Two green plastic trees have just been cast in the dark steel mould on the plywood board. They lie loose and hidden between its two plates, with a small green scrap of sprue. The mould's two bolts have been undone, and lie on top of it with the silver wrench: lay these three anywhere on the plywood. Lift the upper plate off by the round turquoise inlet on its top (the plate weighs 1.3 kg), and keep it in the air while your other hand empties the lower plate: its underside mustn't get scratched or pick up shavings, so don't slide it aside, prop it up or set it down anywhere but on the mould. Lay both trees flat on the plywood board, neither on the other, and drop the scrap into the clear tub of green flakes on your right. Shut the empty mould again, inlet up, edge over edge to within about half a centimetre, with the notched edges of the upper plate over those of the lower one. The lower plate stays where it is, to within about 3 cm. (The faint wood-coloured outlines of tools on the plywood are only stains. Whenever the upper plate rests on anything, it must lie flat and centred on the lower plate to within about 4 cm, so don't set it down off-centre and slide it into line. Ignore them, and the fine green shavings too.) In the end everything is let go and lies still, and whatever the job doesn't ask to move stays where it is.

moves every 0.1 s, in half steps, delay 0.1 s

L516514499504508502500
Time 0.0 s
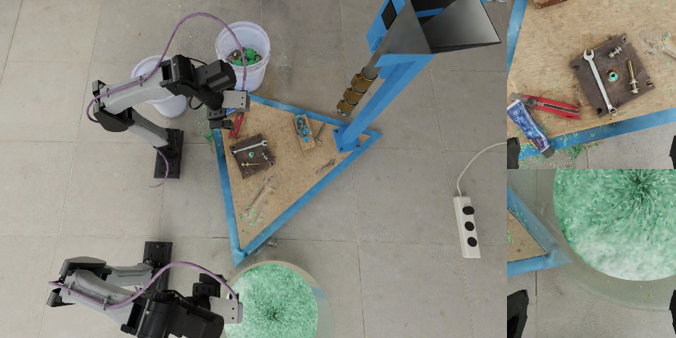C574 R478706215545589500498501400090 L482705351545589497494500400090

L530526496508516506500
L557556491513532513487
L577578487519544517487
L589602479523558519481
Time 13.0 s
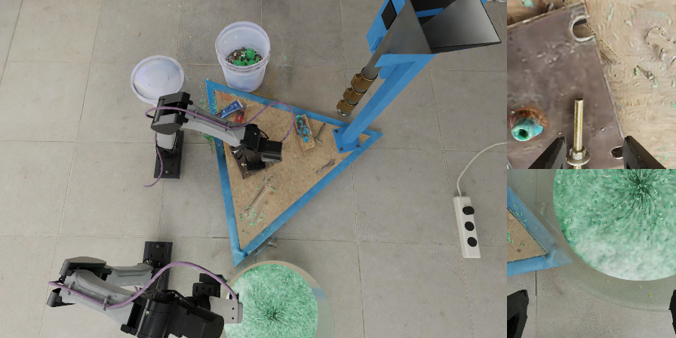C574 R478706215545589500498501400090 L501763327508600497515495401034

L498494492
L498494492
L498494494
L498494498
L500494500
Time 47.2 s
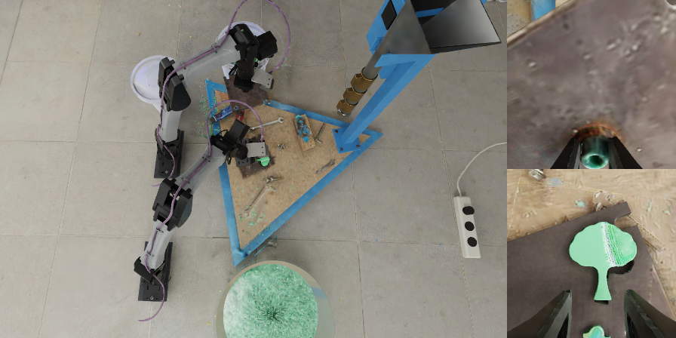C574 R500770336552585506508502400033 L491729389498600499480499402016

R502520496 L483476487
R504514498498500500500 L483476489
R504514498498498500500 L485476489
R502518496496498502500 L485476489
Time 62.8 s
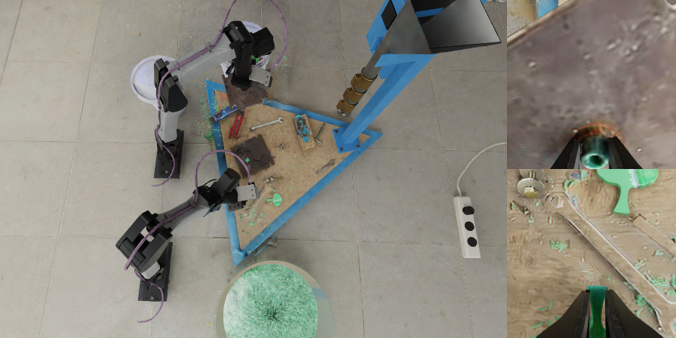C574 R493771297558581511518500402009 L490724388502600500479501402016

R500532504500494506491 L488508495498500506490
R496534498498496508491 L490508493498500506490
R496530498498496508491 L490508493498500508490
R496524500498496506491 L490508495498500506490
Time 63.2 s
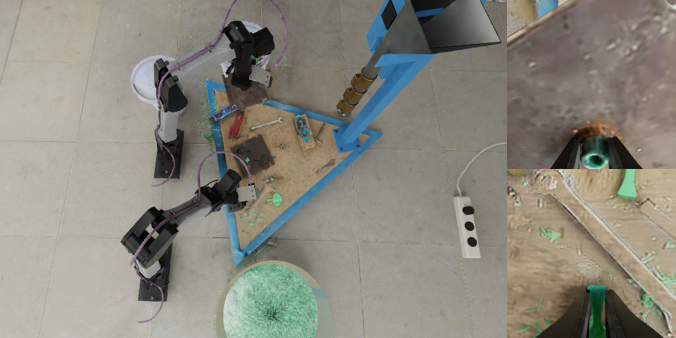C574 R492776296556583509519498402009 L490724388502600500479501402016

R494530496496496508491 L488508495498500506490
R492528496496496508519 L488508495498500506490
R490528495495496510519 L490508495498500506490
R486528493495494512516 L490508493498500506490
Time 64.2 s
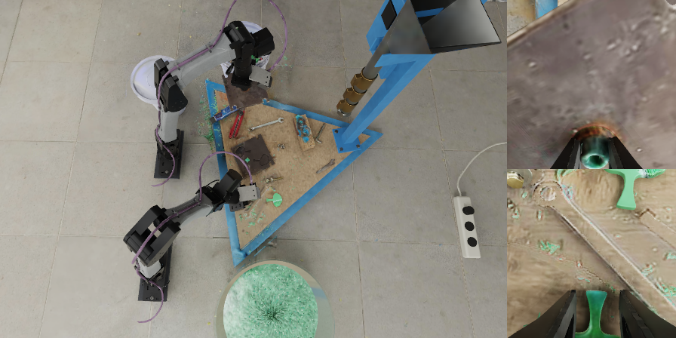C574 R494776297558581509518498402027 L490725388501600500479500402016

R481528491495494516500 L492504496498500506490
R481528491495494516500 L492502496
R479528491495494514500 L492502498
R479528491495494514500 L492502498
R481528491495494516500 L492502498
R484508495497494510500 L492502496
R488490499502494506500 L492502496
R494454508508492500500 L492502496
R501418516516492493500 L492502498
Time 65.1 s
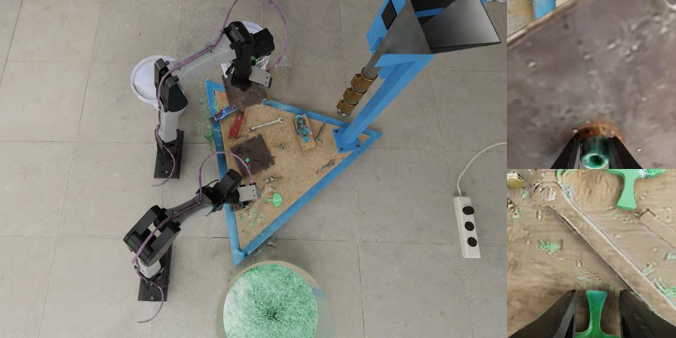C574 R494776297558581509518498402027 L490725388501600500479500402016

R508398537514480493500 L492502498
R517388557510468493500 L492502498
R518414591496442502500 L492502496
R513438615481420509500 L492502496
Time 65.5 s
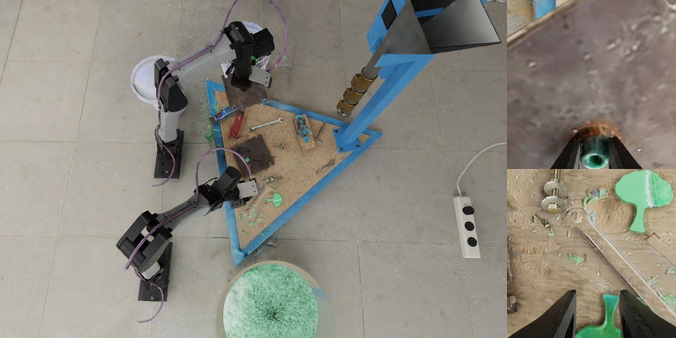C574 R498762306558579520533501405027 L490725388501600500479500402016

R500468624473402514507 L492502496
R483500617465392522507 L492502498
R459514608464384524507 L492502498
R450510603469380522500 L492502496
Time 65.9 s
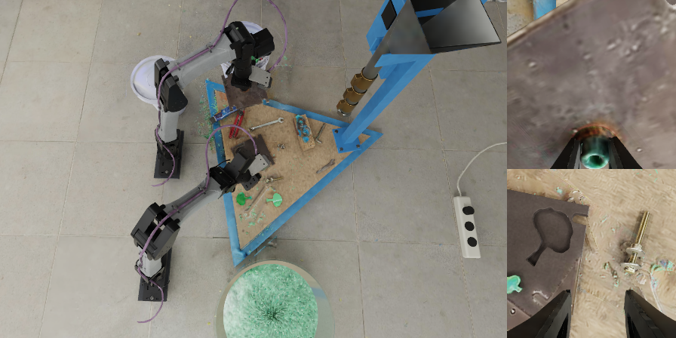C574 R502761323543585530567492426035 L490725388501600500479500402016

R441510583477390521505 L492502496
R438510566483402519500 L492502496
R441518541487424519500 L492502496
R448520525491442517500 L492502496
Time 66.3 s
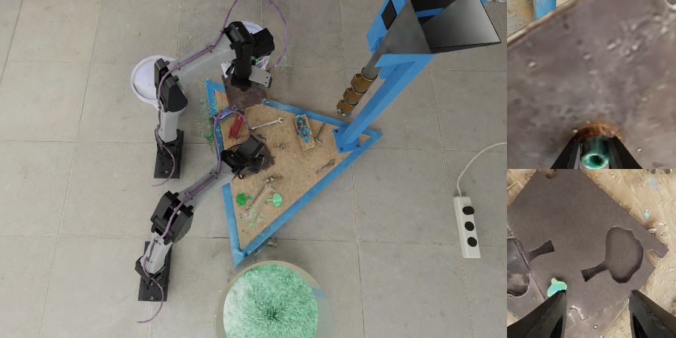C574 R498764335522591535593492464039 L490725388501600500479500402016

R457520511495462516500 L492502496
R466518506497474514500 L492502496
R475504509501484510500 L492502496
R481492511504488508500 L492500496
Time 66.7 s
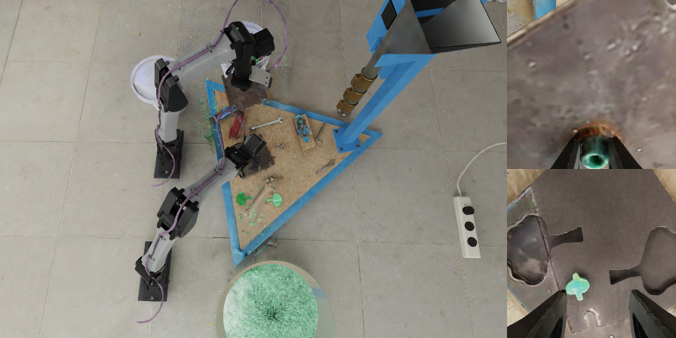C574 R494770334512594532597496476039 L490725388500600500479500402016

R485484513506490506500 L492500496
R487480515508490504500 L492500496
R487482515508492504500 L492498496
R487482513508492504500 L492498496
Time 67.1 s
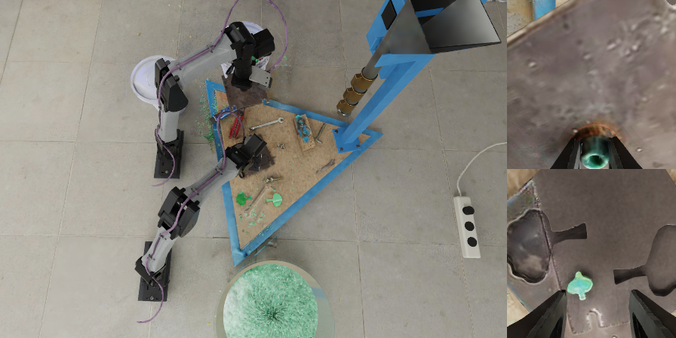C574 R494770334512594531597496477039 L490726388500600500479500402016

R487482513508492504500 L492498496
R487482513508492504500 L492498496
R487482513508492504500 L492498496
R487482513508492504500 L492498496
R489484511506494504500 L492498496
R493484510506496502500 L492498496
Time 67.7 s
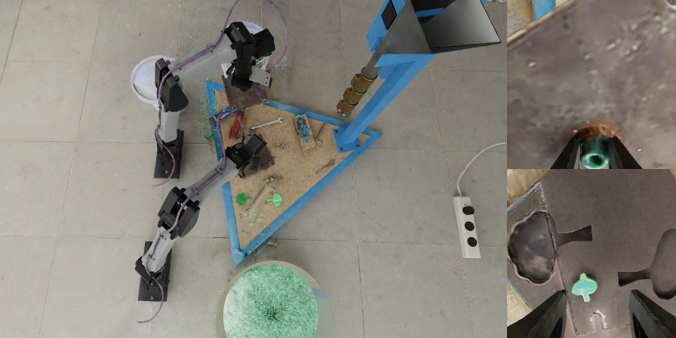C574 R493770335509594533598498479039 L490726388500600500480500402016

R496484508 L492498496
R498486506 L492498496
R500486504 L492498496
R500486504 L492498496
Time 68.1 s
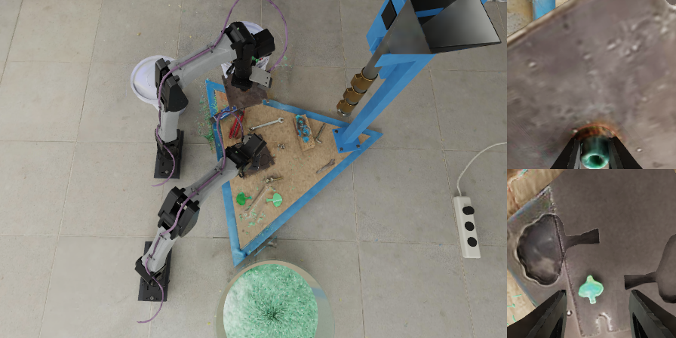C574 R492770336508594534598499480039 L490725388500600500480500402016

R502486504 L492498496
R502488502 L492498496
R502488502 L492498496
R502488502 L492498496
R502488502 L492498496
R502488502 L492498496
R502488502 L492498496
R502488502 L490500495
R502488502 L490500495
R502488502 L490500493
R498498500500500502500 L490500493
R494510500498498506500 L490500493
R490520497496498508500 L490500493
R488536495493498510500 L490500493
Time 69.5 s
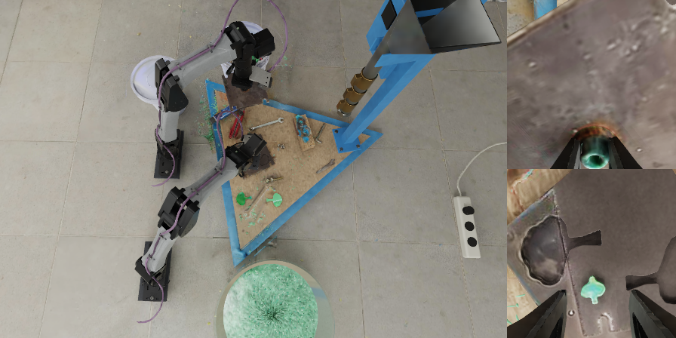C574 R492768336507593535598500481039 L490725389500600500480500402016

R489544491491500509500 L490500495
R489552489491500509500 L490500495
R489556489489500509500 L490500495
R491552489492500507500 L490500493
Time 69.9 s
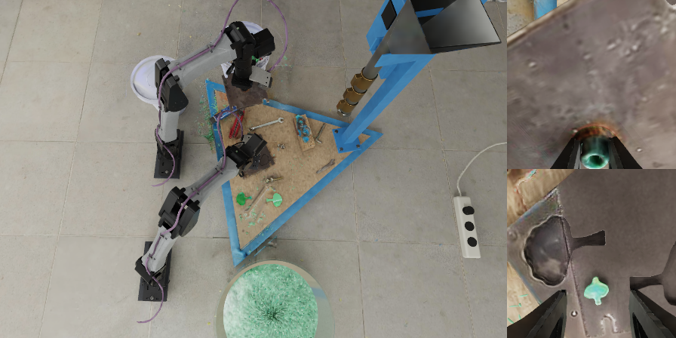C574 R491770336505594534598501481039 L490725389500600500480500402016

R491556489490500507500 L490500493
R491554489492500507500 L490500493
R491554487492500507500 L490500495
R491556487490500507500 L490500495
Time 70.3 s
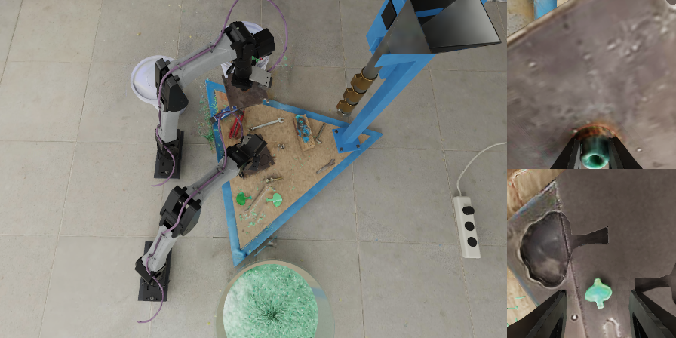C574 R491772336504594533598502481039 L490725389500600500480500402016

R489558487489500509500 L490500495
R491556487490500507500 L490500493
R491548489492500507460 L490500493
R493540490494500506460 L490500493
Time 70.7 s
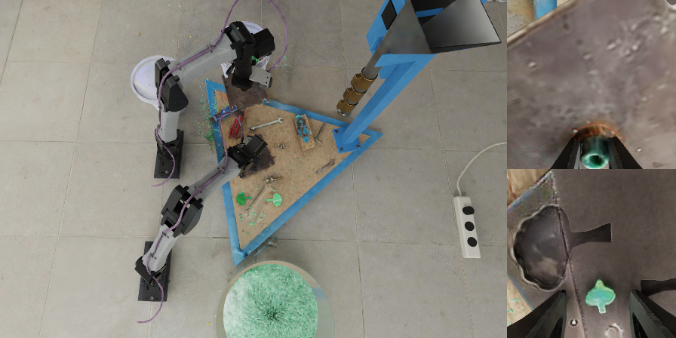C574 R491775335503595532598503481019 L490725389500600500480500402016

R493540490494500506481 L490500495
R493540490494500506483 L490500495
R493540490494500506483 L490500495
R493540490494500506483 L490500493
R493538490494500506490 L490500493
R493538490494500506490 L490500493
R493538490494500506490 L490500493
R493538490494500506490 L490500495
R493538490494500506490 L490500495
R493538490494500506490 L490500495
R493538490494500506490 L490500493
R493538490494500506490 L490500493
R494518494496500504490 L490500493
R498498498500500500490 L490500495
R502460502506500494490 L490500495
R507422508513500489490 L490500495
R514378507519502483490 L490500493
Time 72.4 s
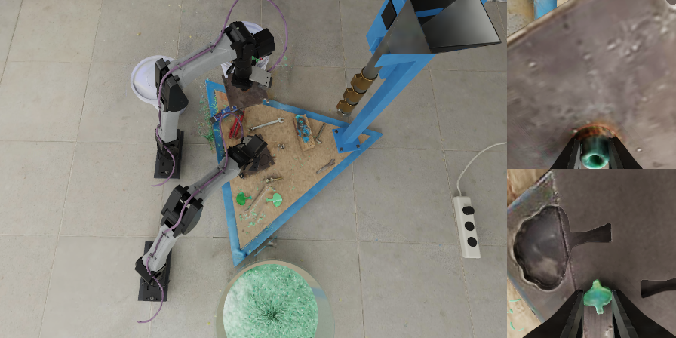C574 R491775335504595532598503481017 L490725389500600500480500402016

R522334507525504478490 L490500493
R539314484528512476490 L490500493
R555320459523520477490 L490500495
R567352418517532485490 L490500495
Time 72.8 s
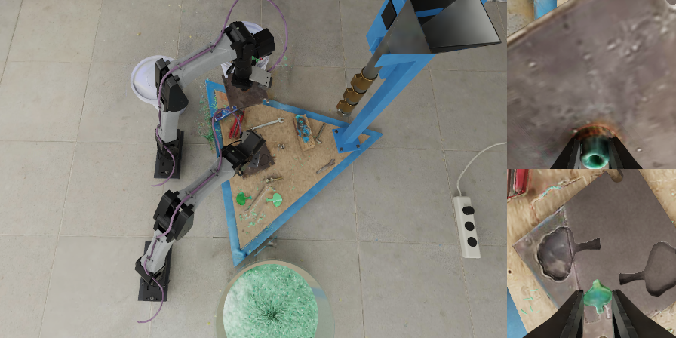C574 R494754336513590542598495480017 L490725389500600500480500402016

R581384387510542493490 L490500495
R578402367506548496490 L490500493
R571404362504550496490 L490500493
R557402357504550494490 L490500493
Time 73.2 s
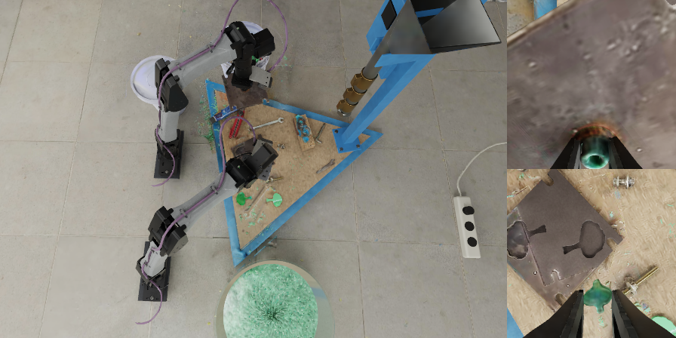C574 R508741316524588541590495457017 L490725389500600500480500402016

R551398355504552494490 L490500495
R543398348504552492490 L490500495
R537400346504554492490 L490500495
R526406343502554492490 L490500493
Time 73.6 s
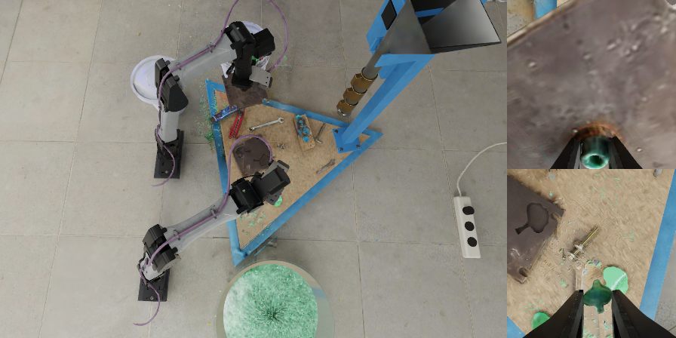C574 R516731296534587537579496438017 L490725389500600500480500402016

R518408341502556492490 L490500493
R506414338502556494490 L490500493
R498418336502558494490 L490500495
R488426333502558496490 L497506480
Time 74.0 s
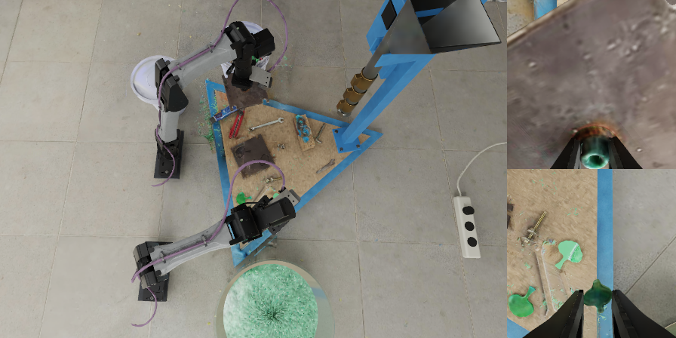C574 R519721272544585528560496420017 L490725389500600500480500402016

R480432334502560496490 L504514466498496504490
R468440334502562498490 L514526441498494504490
R460446333500562498490 L523536419496492504490
R450454335500564500490 L528544398498488500490
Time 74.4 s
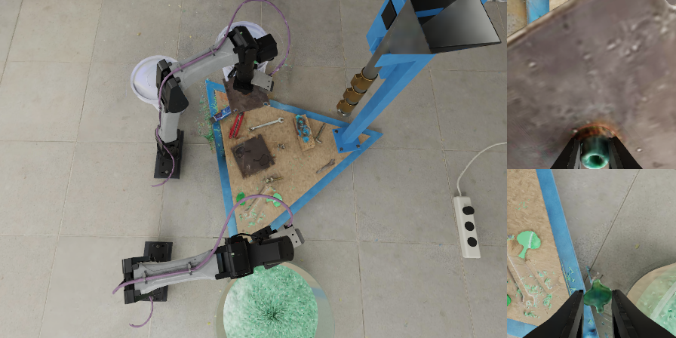C574 R516714244549586515531499405017 L491730379494600498481497402016

R444462336500566502490 L537542390502484492490
R436472342500566504490 L537544388505480484490
R431480350500566506490 L543540388507478476490
R438500374499558510490 L546540397508476468490
